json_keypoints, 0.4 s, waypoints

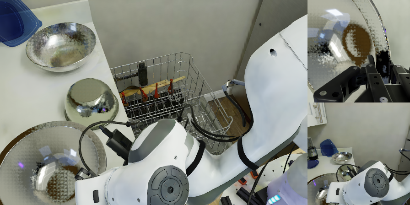R 559 -199 98, 35 -50 -79, -49 63 -61, 22. Camera 521 89 759, -27 -56 -79, -90 43 0
{"arm": {"points": [516.4, -139.6, 193.1, 569.1, -212.2, 110.7, 549.0, -186.1, 85.4]}}

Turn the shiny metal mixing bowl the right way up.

{"arm": {"points": [515.0, -137.0, 195.6, 573.8, -216.4, 120.4, 543.4, -176.8, 81.5]}}
